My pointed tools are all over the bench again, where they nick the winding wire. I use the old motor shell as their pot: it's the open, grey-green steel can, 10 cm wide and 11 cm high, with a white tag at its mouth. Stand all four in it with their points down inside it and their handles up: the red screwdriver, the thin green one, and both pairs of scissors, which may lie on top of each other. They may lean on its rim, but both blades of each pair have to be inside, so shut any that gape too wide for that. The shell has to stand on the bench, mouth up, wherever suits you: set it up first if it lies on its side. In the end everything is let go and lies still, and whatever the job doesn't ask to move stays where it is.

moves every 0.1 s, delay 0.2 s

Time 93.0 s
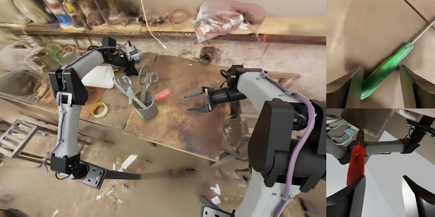C560 R507617320412545512513549414046 L437646404567568530543498410045

L500501502
L500501502501500500491
L500501502501500500491
L500501501501500500494
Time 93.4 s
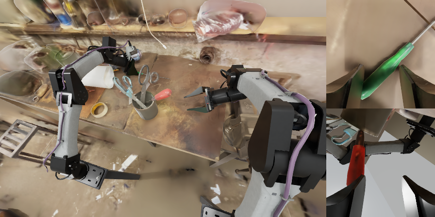C560 R507617320412545512513549414046 L437646404567568530543498410043

hold
hold
hold
L499501498499500501492
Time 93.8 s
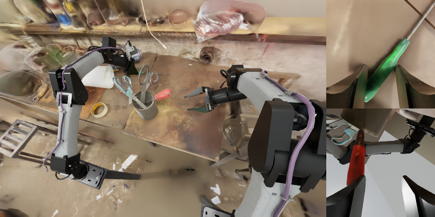C560 R507617320412545512513549414046 L437646405567567531543499410036

L499501498499500501492
L499501498499500501495
L499501498
L499501498
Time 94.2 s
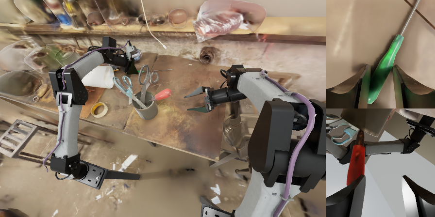C560 R507617320412545512513549414046 L437646405567567532543500410029

L499501498
L499501498499500501492
L499500499499500501492
L499500499499500501495
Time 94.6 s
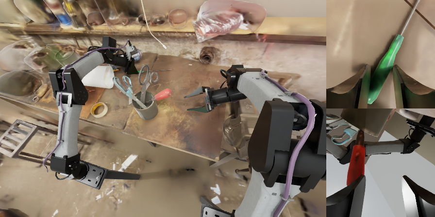C560 R507617320412545512513549414046 L437646405567567532543500410027

hold
hold
hold
L499500499499500500479
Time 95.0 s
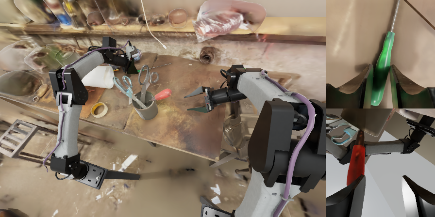C560 R507617320412545512513549414046 L437646405567567532543500410021

L500500500500500499479
L500500501500500499485
L500500501500500499485
L500500501500500499485
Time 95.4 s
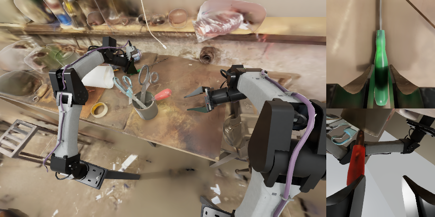C560 R507617320412545512513549414046 L437647405566568531543499410016

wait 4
L499491500
L499482498
L496466486500503500490
L493451476500506502490
L489439458500511504490
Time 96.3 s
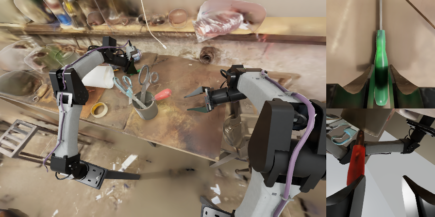C560 R507617320412545512513549414046 L437647404566569530543498410016

L491440464502510503490
L489431458504512503490
L487426456504512500490
L489436465504509499490
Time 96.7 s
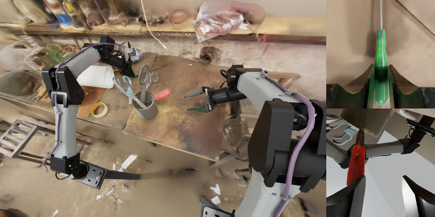C560 R507617320412545512513549414046 L434642393564574519536492407016

L487431460503509496490
L486430461498504491490
L483426454491500486490
L489435467494499487490
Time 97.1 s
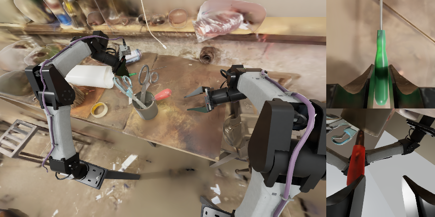C560 R507617320412545512513549414046 L430631381565576509528488405016

L492432472494496485490
L496427474494494483490
L498421472491491481490
L498430478495492485490
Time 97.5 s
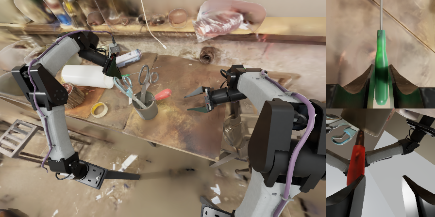C560 R507617320412545512513549414046 L425623373571570501530471409016

L498428477493491484490
L501427474491489483490
L501422471489487481490
L501423469486486481490
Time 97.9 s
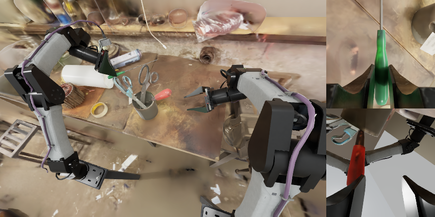C560 R507617320412545512513549414046 L423613369579562500535456417016

L503434474491490485490
L506435472490490486490
L508435469488489486490
L509430465485487484490
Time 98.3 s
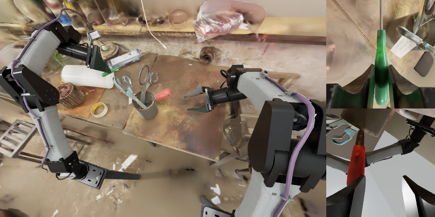C560 R507617320412545512513549414046 L422604365584554501538441428016

L509428461482486484490
L510429461481486485490
L511431462480487486490
L512433462479487486490
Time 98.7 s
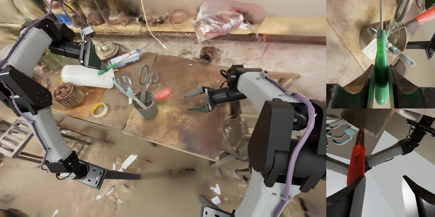C560 R507617320412545512513549414046 L424592357589545503540425448016

L513434461479487487490
L513434460478487489490
L514433461480487490490
L515434462481487491490
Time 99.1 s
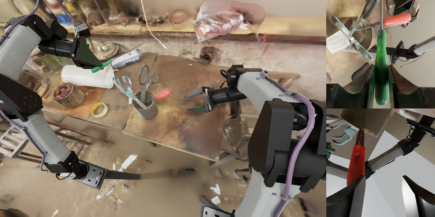C560 R507617320412545512513549414046 L427581348592540503539411476016

L517437459481487493490
L519438458482487494490
L521442456482487495490
L519446455482486497490
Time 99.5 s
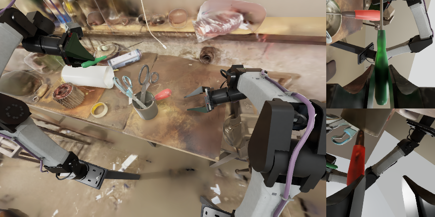C560 R507617320412545512513549414046 L430570341592538507538408501016

L519452455482486499490
L518457455482485501490
L513468466489488500490
L512472466489487502490
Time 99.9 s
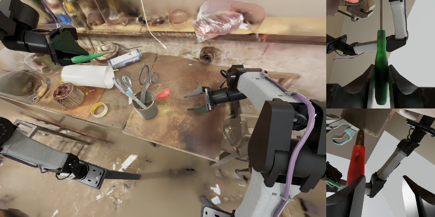C560 R507617320412545512513549414046 L437556328591541509536412532016

L513475464488486503490
L515479459487485504490
L515481456487484505490
L513488460487482506490
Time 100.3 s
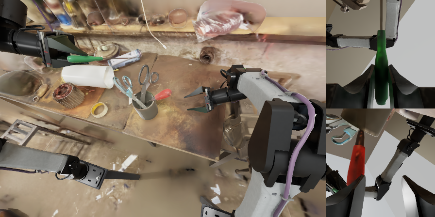C560 R507617320412545512513549414046 L441553320588546509536421550016

L513496467487481507490
L511503475487481507490
L508504483490482506490
L506501488495484504490
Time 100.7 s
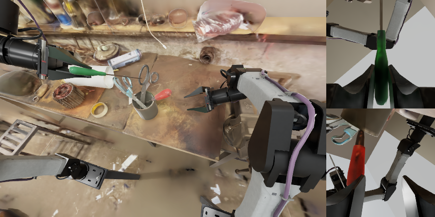C560 R507617320412545512513549414046 L448555306580559508537441572016

L502495493501487501490
L501491494503489499490
L500489494505491497490
L501489492505493497490
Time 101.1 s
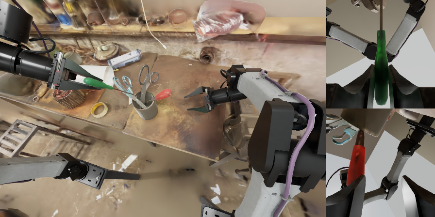C560 R507617320412545512513549414046 L451560303574567507534454582016

L501488491506494497490
L501487492507494496490
L501487492507494496490
L500487492507494496490
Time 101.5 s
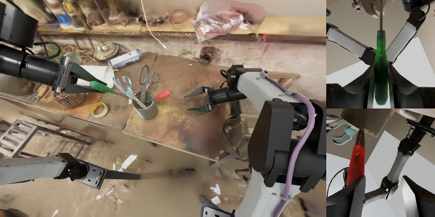C560 R507617320412545512513549414046 L452563302570571507531461587016

L499483494508495495490
L498482496509496494490
L497480497510497493490
L497480497510498493490
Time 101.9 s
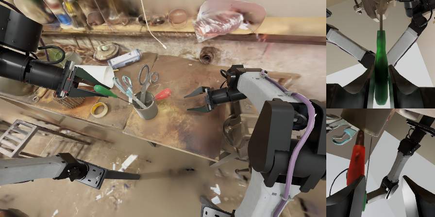C560 R507617320412545512513549414046 L453565300568573507529465589016

L497479496511499493490
L497479496511499493490
L498481496510499493490
L499485497508500494490
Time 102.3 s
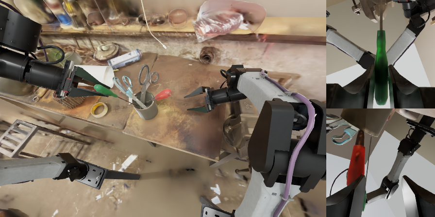C560 R507617320412545512513549414046 L453564300568573509528464589016

L500492500505500497490
L501497502
L501500502
hold
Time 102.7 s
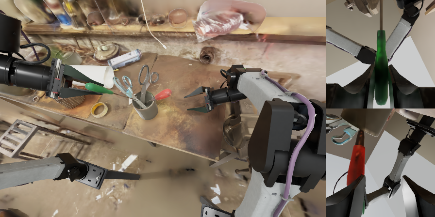C560 R507617320412545512513549414046 L452560299572568515525455586016

hold
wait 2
L502510504
L503519507
L504530512
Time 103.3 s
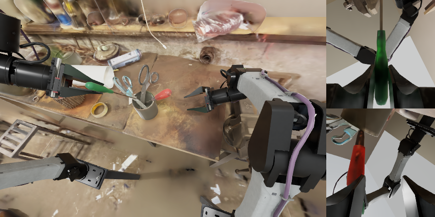C560 R507617320412545512513549414046 L452560299572568515525455586016

L504532514
L504531516503500497490
L504529517505501496490
L504527518506501496490
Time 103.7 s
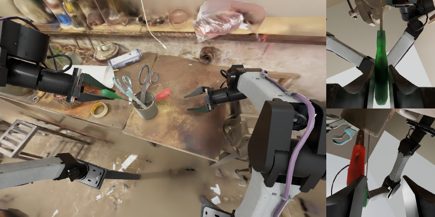C560 R507617320412545512513549414046 L454572302569571511526460588016

L505526518506501495490
L504524519506501496490
L504523520506500496490
L502519521506499498490
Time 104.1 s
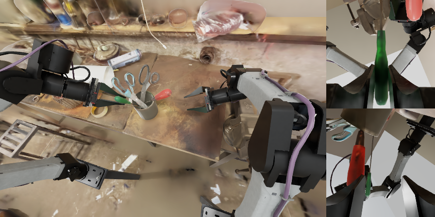C560 R507617320412545512513549414046 L456586306571570509527461588016

L502519521506499499490
L502514518506500498490
L502511515505500498490
L501506513505500498490
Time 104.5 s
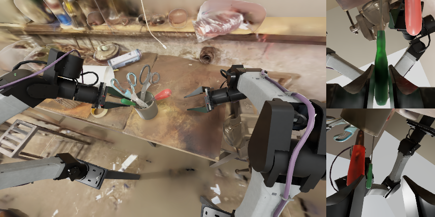C560 R507617320412545512513549414046 L457593309571570511526460588016

L501501511505500498490
L500499510504500498520
L500498509504500498520
L500498509504500498517
